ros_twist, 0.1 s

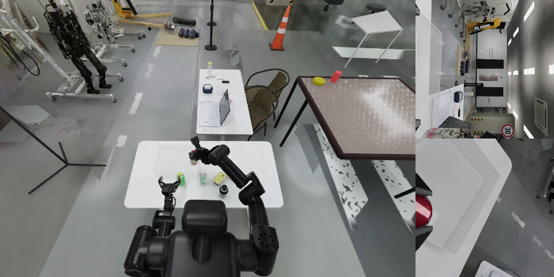R 617 85 266, 58 43 -69, 60 -80 0, 37. L 488 239 185, 99 7 8, 6 -100 2, 107. Camera -70 -9 1296, 62 0 -78, 2 -100 2

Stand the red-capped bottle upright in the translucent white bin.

right_twist: {linear: {x: -0.016, y: 0.073, z: -0.024}, angular: {x: 0.01, y: 0.02, z: 0.15}}
right_gripper: {position: 0.000}
left_twist: {linear: {x: 0.000, y: 0.000, z: 0.000}, angular: {x: 0.00, y: 0.00, z: 0.00}}
left_gripper: {position: 0.107}
